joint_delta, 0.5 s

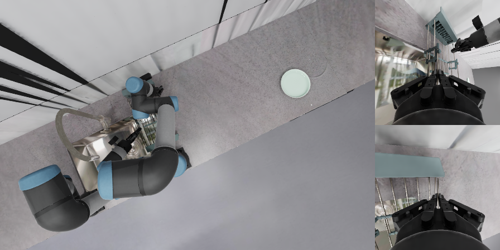R joints -200 -87 131 -139 -104 -18, 422 -375 323, -1 -25 -97, -5 -97 25, 5. L joints -266 -60 144 -229 -66 -85, 271 -178 332, 47 -71 -52, -3 -61 80, 5. Camera 83 -416 1422, 8 -3 -100, -43 -90 -1

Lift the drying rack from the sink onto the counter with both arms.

R428500493519556454495 L522506456538462529495
